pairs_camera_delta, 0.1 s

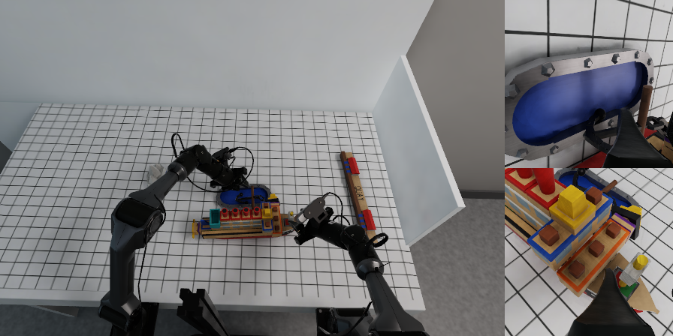R 137 153 912, -53 -10 84, 73 -55 39, 49. L -37 60 1037, 60 40 69, 80 -35 -49, 32. Camera 988, 2 -54 -84

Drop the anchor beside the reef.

R: position x=-1 y=+0 z=+3 rotation rx=+0.7 ry=-0.9 rz=+0.1 | L: position x=+7 y=-5 z=-1 rotation rx=-0.5 ry=+1.1 rz=-1.3 grip=+1
